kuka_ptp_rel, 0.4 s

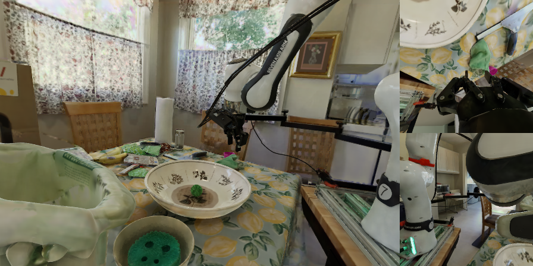R joints 14 14 -50 -141 -23 156 130, 387 -338 128, -9 -34 -94, 60 -76 22, 54. Camera 424 465 346, 14 -97 -22, -98 -16 8

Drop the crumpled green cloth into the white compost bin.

PTP_REL {A1 -6.28, A2 7.11, A3 6.04, A4 1.46, A5 7.59, A6 5.53, A7 -4.39}
GRIP(54.3)
